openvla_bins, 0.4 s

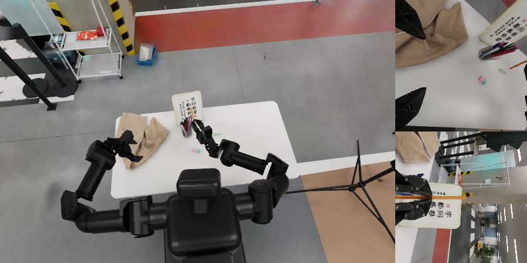R -18 -63 1428, -42 -67 61, 90 -37 21, 6. L -334 114 1392, 52 14 84, 47 77 -43, 95. Camera 1437, -2 -48 -88

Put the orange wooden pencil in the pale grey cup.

92 119 142 170 110 124 0 128 128 128 128 128 128 255
